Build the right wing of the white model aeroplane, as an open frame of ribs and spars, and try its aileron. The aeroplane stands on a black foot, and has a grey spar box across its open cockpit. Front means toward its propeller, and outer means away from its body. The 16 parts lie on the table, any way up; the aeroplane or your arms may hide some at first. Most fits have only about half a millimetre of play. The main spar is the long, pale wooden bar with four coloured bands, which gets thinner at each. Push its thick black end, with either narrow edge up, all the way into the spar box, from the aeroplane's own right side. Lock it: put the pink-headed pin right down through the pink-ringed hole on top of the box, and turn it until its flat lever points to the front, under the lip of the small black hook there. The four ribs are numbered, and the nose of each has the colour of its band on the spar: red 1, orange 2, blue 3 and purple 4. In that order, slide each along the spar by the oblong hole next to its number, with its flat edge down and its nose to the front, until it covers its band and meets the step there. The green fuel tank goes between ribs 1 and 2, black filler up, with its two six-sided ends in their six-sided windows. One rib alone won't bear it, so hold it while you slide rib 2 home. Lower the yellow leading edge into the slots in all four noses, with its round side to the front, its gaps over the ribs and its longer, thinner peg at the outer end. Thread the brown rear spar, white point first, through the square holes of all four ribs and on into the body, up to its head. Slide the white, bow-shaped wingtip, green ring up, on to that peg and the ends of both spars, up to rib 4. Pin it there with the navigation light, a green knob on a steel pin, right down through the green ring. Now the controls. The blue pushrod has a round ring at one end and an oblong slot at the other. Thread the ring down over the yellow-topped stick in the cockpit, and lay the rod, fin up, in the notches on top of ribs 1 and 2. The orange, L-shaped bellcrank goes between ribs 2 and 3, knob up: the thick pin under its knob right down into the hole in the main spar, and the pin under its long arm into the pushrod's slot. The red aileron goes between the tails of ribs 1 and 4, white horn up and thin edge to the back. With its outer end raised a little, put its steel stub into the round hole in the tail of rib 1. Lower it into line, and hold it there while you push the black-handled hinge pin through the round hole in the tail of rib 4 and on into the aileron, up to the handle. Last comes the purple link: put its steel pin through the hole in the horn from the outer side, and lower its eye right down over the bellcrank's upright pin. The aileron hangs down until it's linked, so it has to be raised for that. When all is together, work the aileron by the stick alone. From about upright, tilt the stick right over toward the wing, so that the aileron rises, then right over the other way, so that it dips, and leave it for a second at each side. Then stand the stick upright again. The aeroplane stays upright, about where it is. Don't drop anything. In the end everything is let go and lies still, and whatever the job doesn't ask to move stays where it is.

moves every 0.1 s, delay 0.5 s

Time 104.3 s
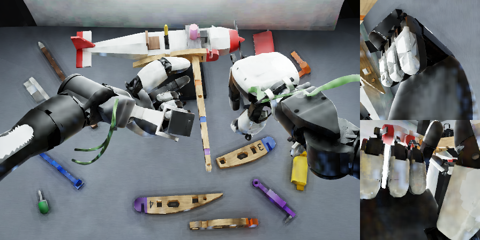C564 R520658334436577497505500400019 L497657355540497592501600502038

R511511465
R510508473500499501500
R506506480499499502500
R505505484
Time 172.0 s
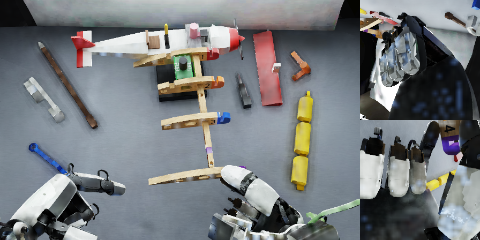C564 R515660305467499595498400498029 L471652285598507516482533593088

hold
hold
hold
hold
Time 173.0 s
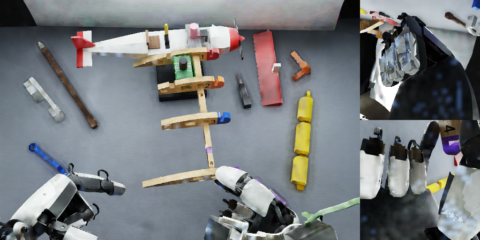C564 R512659305465498594500400498029 L471652285598507516482533593088

R502501501
hold
hold
hold
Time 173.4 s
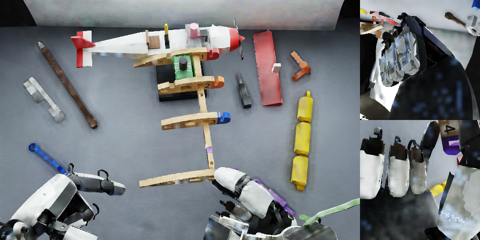C564 R512659304466498594504400500029 L471652285598507516482533593088

hold
R500500501
hold
R500500502
hold
R500500501
R499499501
R499499502
R499499503
R499500503
R499500502
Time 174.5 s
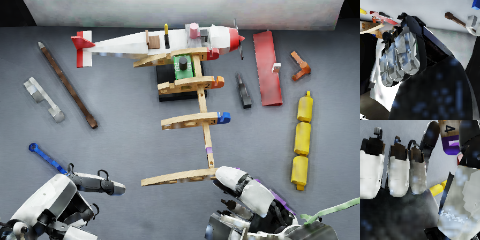C564 R512659305466498594504400500029 L471652285598507516482533593088

R499500502
R498500502
R498500502
R498500502
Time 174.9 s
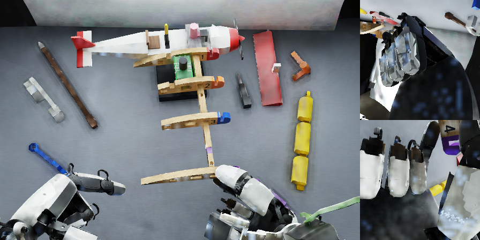C564 R512659305466498594504400500029 L471652285598507516482533593088

R499500502
R499499502
hold
hold
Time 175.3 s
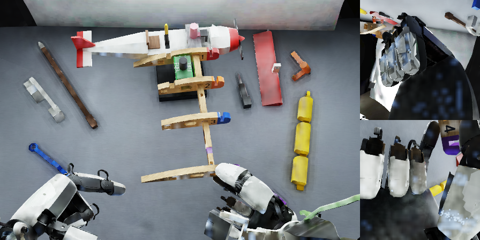C564 R512659306466498594504400499029 L471652285598507516482533593088

hold
hold
R499500504
R499500508
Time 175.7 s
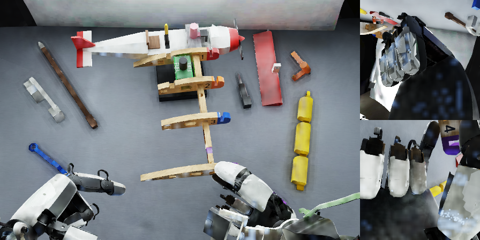C564 R512659307466498594504400500029 L471652285598507516482533593088

R499500510
R499500510
R499500506
R499500503
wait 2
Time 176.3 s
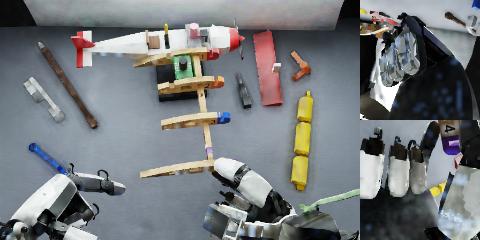C564 R512659309466498594504400500029 L471652285598507516482533593088

hold
hold
R499500504
R499500508
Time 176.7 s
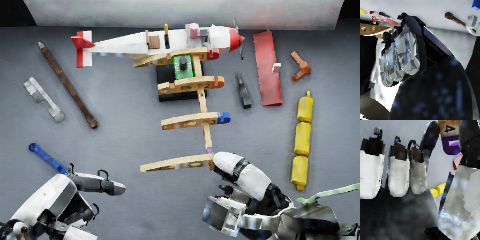C564 R512659311466498594504400499029 L471652285598507516482533593088

R500500510
R500500509500499500490
R500500506
R501500505
R500500503
hold
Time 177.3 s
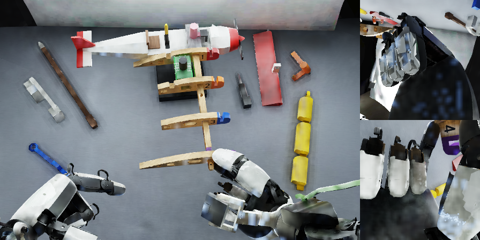C564 R511659313466498594504400500029 L471652285598507516482533593088

hold
hold
hold
R502500500500501500519
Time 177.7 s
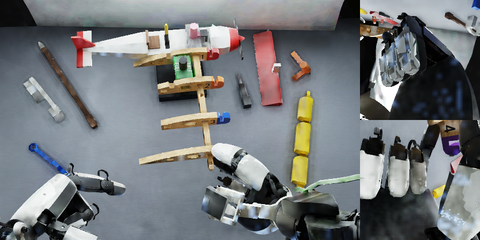C564 R511659315465498594504400500029 L471652285598507516482533593088

R502499500500501500519
R502499499500500500512
R501500499500500500508
R501500499500500500506
R501500500500500499505
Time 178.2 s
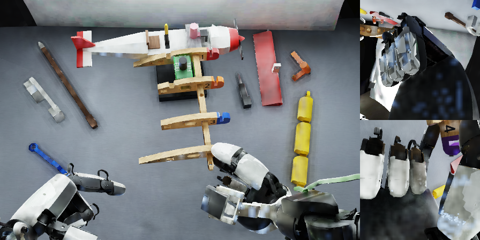C564 R511659315465498594504400500029 L471652285598507516482533593088

R501500500500500499505
hold
R505501488 L502496502503505503460
R509502476 L504492505506510505460
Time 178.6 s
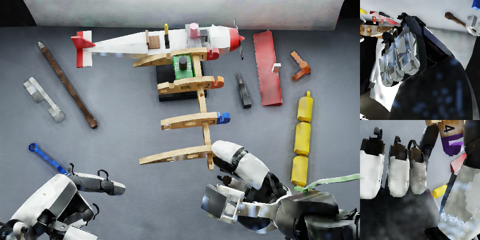C564 R511659315465498594504400500036 L471652285598507516482533593088

R505499466500496500500 L508486507510515506461
R500494464500492500500 L511484508513519507477
R486483456503484501500 L516483509516523509490
R474474449505478503500 L520482510519526510500
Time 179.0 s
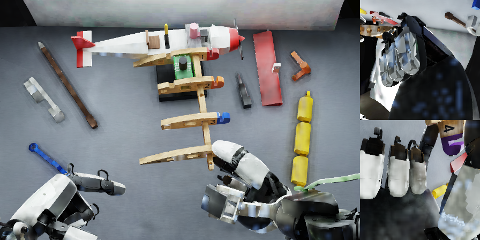C564 R511658315466498594504400499037 L471652285599507515483533593084

R468469444506474504500 L525484511520526509500
R467469444505474504500 L528488512521526509500
R472472452504478503500 L534492512520526509500
R475475459504481503500 L540496511521527510500
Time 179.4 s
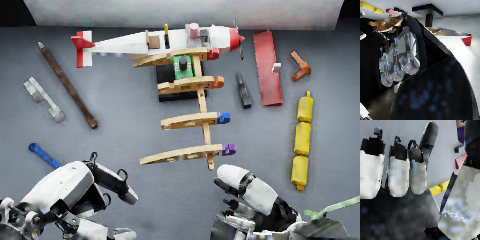C564 R512657303459497591505400499037 L476647286599515493504519598041

R481480468503485503500 L548501513521527510500
R484485475502489503500 L554505515521527510500
R489489482501492502500 L563511516520526510500
R491492486501494501500 L569515517521525510500
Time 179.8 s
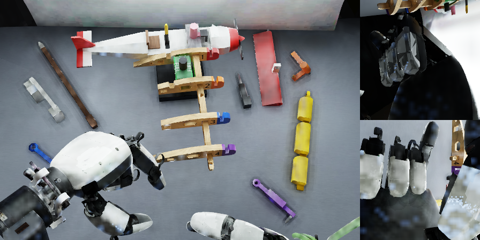C564 R500646281430488571510401493037 L485641290587535466538494592040

R495495492500497501500 L574519516521524509500
R497498497 L575521516521524508500
L572527515522524508500
L568531517526525509500
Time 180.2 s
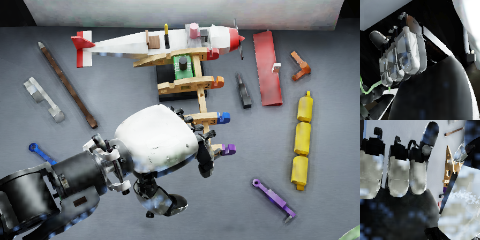C564 R493639269418483554515401492037 L502641296565559453570478568040

L561534513524524511500
L555536511525523512500
L544531509522520511500
L535527505518517511500
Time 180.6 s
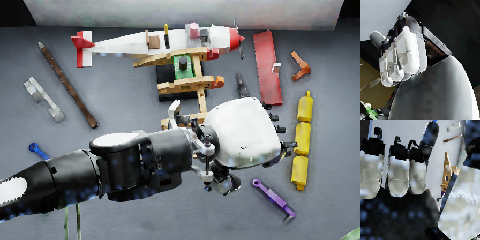C564 R491638266416482551516402492037 L525649305541580457589474536040

L525521503514513509500
L519517502511509507500
L513513501507507505500
L509511501506505504500
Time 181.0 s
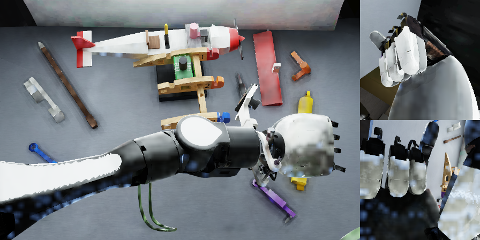C564 R491638266416482551516402492037 L544662313517596479598483500040

L506506499503503502500
L504503498
L502501499
hold
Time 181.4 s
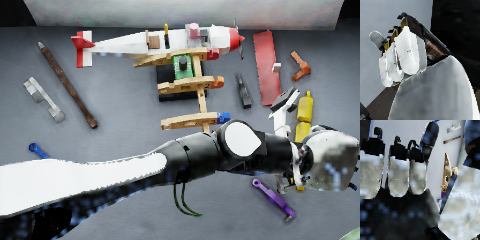C564 R491638266416482551516402492037 L552669315503600496598496482040

hold
hold
L501508499
L501516499
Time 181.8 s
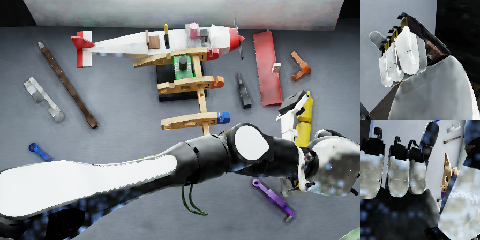C564 R491638266416482551516402492037 L553671315501600500598499478040

L500520498
L500520497
L501515498
L501512498
L502508499
L501507499
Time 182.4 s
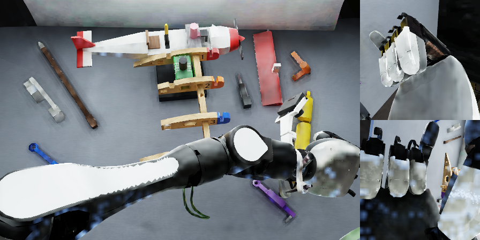C564 R491638266416482551516402492037 L553675316500600501597500478040

L501504499
L501502499
L501502498
L501502498
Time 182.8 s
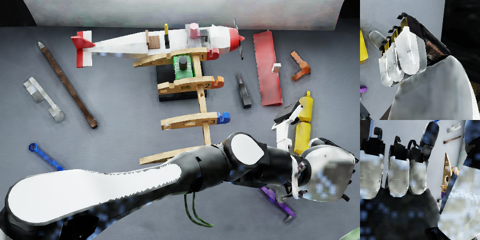C564 R491638266416482551516402492037 L553680315500600501598500478040

L501502498
L501502498
L501502498
L501501498
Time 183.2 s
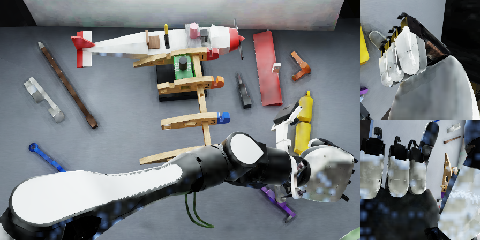C564 R491638266416482551516402492037 L554681315501600500598499478040

L501501498
L501501498
L501501499
hold
L501501498
L501503498500500500471
L500506498500500500471
L500504498499500500481
L500503498499500500490
L500502498499500500490
L500502498499500500490
L500503498
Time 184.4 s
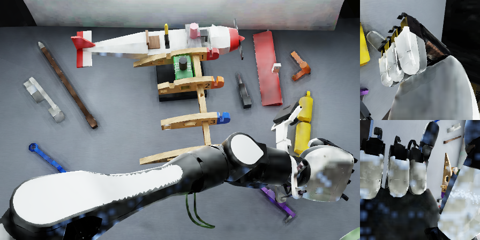C564 R491638266416482551516402492037 L554681316501600501598500478028

L500503498
L500503498
L500503498
L500503498
L500503498
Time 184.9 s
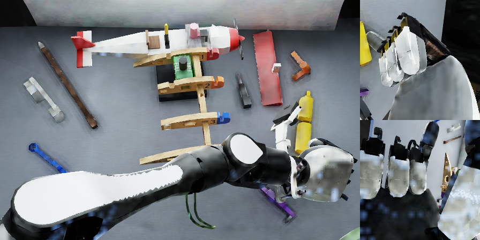C564 R491638266416482551516402492037 L554681316501600500598499478025

L500502498
L500503497
L500503497
L500503497
L500503497
R507496502506499498496 L500503497
R514492505512499496500 L501502497
R521486509519498495500 L501502497
R525483512524497493500 L501502497
R528481515529496491500 L501503497
R529479517532496490500 L500503497
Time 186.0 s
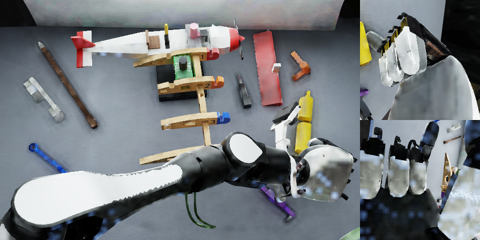C564 R491638266416482551516402492037 L554681316501600500598499479025

R528479518533495489500 L500503497
R525481518533494489500 L501503497
R523482519533493488500 L501502497
R521484519533492488500 L500502497
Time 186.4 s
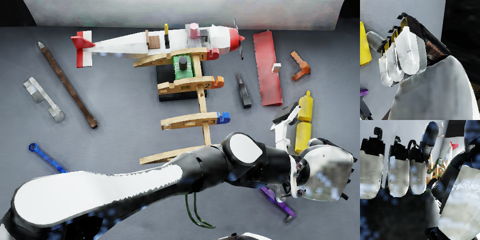C564 R497631268412474539512407466037 L554681316501600500598499479025

R519484520533492488500 L501503497
R518486519532492487500 L501503497
R516486519532492487500 L500502497
R514487519532492487500 L500502497
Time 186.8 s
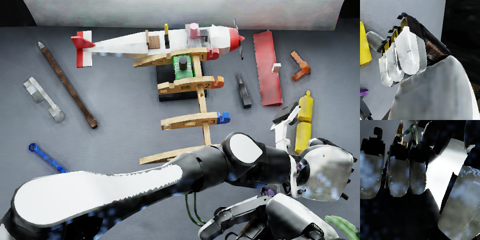C564 R504625273406473520507426433037 L554681316501600500598499479025

R513488519532492487500 L501503497
R512488519531492487500 L500503498
R511489519531492486500 L501502497
R510489519531492486500 L501502497
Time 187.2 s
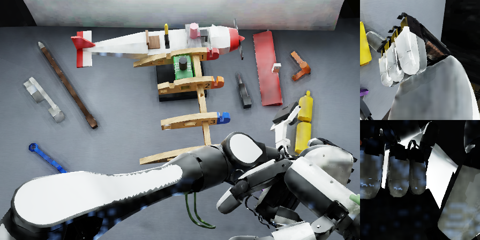C564 R511618279401486494510466406037 L554681316501600500598499479025

R509489519531493486500 L501503497
R508489519531493486500 L501503497
R507489518531493487500 L501502497
R507490518531493486500 L500502497
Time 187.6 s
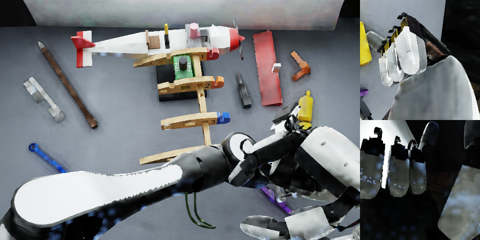C564 R514614285403510480521507402037 L554681316501600500598499479025

R507490519531494486500 L501490497
R506490519531494486500 L501477498
R506490520531494486500 L495465502505501499490
R506490520531494486500 L491458506510501498490
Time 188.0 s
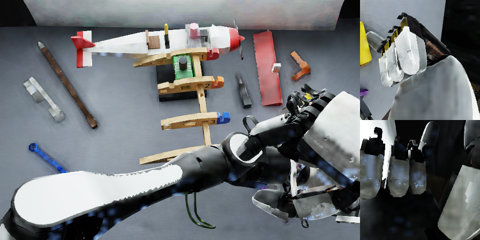C564 R517610292410538480536542417037 L554681316501600500598499479025

R506490521531493486500 L476457510522497497490
R506491522530493486500 L463459511532495497490
R506492525531493486500 L456459506534492499490
R506492526531493487500 L453462503532490502490
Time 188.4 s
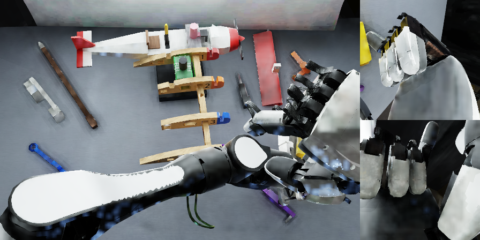C564 R520606298419559492551562441037 L554681314499600498598500479025

R506492527530492487500 L456460505533488505490
R507493528529491486500 L457462504531486507490
R507494527526492487500 L461462503531486510490
R507495525522493489500 L464462502530486512490
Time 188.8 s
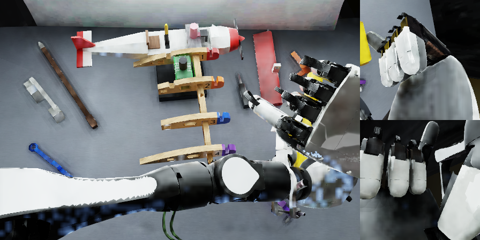C564 R522602307434573518570568480037 L548663315503595532598504481025

R506497520517494492500 L469468502524486511490
R505498517513495493500 L473473502520487511490
R504499513508496494500 L481479501515490509490
R503498511506497496500 L487483500511493507490
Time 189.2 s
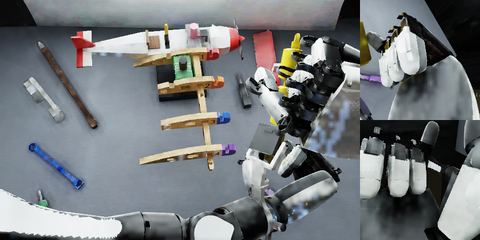C564 R525599317445572542582555515037 L533650316487569571598518500025

R502499506504498498500 L491487501509495505490
R500500502 L492489501507495504490
L495492502504497502490
L498495502
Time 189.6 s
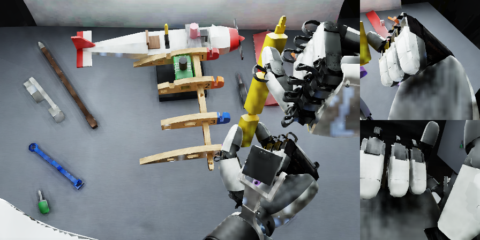C564 R528598325449567554586539533037 L520639317463538585591532525025

L499496502
L499496502
L499496502
L498497502
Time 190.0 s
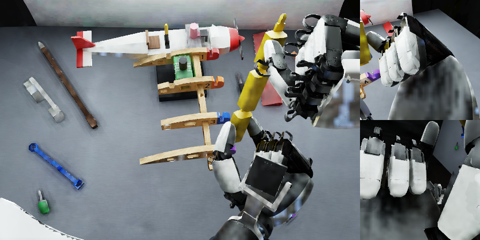C564 R528597327450566556586536536037 L517635317455526586587535535025

L498498501
L499498501
hold
R497506504500501500505
R495512508499501499505
R493516508
R492515508
R493513506499501499500
R494511505
R496507503
